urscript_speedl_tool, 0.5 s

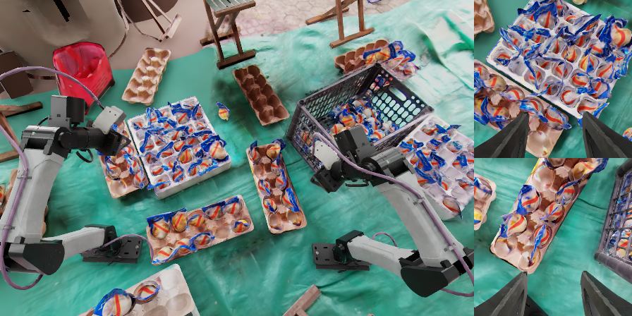R 269 707 320, -28 92 28, 71 0 70, 46. L -344 674 425, 31 80 51, 85 0 -52, 46. Camera 966, 2 88 47, 100 -2 0

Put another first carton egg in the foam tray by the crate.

speedl(in_tool([0.038, -0.115, 0.060, 0.19, 0.01, -0.44]), a=5) # right
rq_move(123) # right
speedl(in_tool([0.000, 0.000, 0.000, 0.00, 0.00, 0.00]), a=5) # left
rq_move(121) # left
